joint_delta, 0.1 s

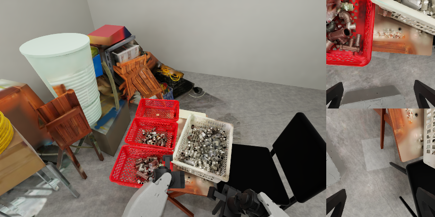R joints 15 -28 14 115 47 -43 66, 395 -195 203, 27 20 -94, 89 -42 17, 89. L joints 4 14 -32 -102 75 55 -59, 496 19 217, 37 -19 -91, -8 -98 17, 89. Torso joints -266. Base. Camera 157 61 968, 75 -1 -66, -1 -100 0

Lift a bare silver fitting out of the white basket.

B510501500
